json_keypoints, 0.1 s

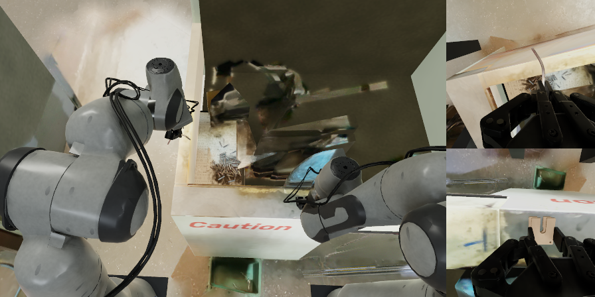R 312 -236 253, -1 0 -100, -6 100 0, 35. L 524 220 353, -1 0 -100, 97 -25 -1, 5. Camera -6 34 1321, 44 3 -90, 5 -100 -1
{"right": {"points": [312.7, -236.7, 372.8, 313.7, -263.5, 252.6, 310.4, -208.8, 252.9]}, "left": {"points": [524.7, 219.4, 472.7, 536.3, 216.5, 352.6, 511.6, 222.8, 352.8]}}

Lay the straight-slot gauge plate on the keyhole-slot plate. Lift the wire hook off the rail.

{"right": {"points": [309.9, -241.3, 375.8, 310.2, -251.5, 255.8, 309.1, -231.5, 255.8]}, "left": {"points": [524.7, 219.4, 472.7, 533.8, 217.2, 352.6, 514.1, 222.1, 352.8]}}
